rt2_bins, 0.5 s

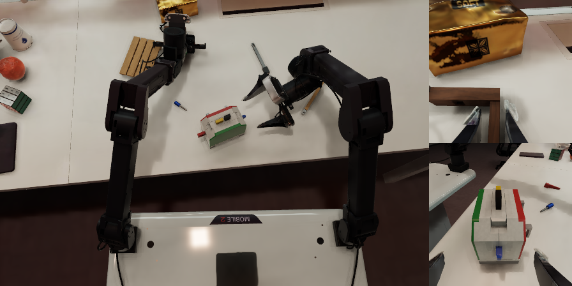R 337 -65 89, -36 88 -32, 93 38 0, 86. L 659 149 17, 87 -10 -48, -11 -99 1, 25. Camera -36 55 902, 33 0 -95, -3 -100 -1

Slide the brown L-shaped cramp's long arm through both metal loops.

0 128 128 128 128 128 128 1 129 129 128 128 127 129 189
